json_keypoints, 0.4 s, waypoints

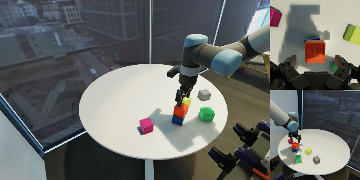R 485 71 142, 0 0 -100, 24 -97 0, 85. Camera 194 535 569, 69 -44 -57, -57 -82 -5
{"arm": {"points": [485.0, 70.9, 261.7, 472.4, 122.1, 141.8, 497.8, 20.4, 141.5]}}

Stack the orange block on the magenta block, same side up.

{"arm": {"points": [487.9, 70.6, 216.1, 475.7, 122.2, 96.3, 500.8, 20.3, 95.8]}}
